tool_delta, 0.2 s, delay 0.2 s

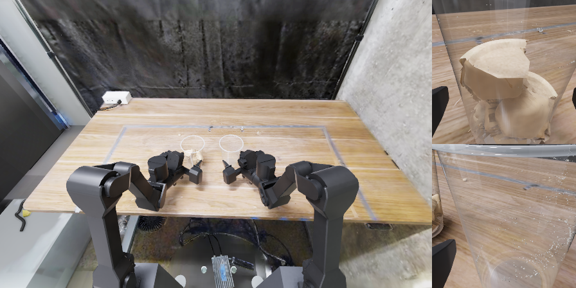R 65 587 481, -54 22 82, 84 2 55, 86. L -107 585 478, 49 22 85, 87 -3 -49, 86. Camera 642, -1 72 69, 100 1 0

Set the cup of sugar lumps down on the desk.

R527500434500501499500 L526502435500500501501
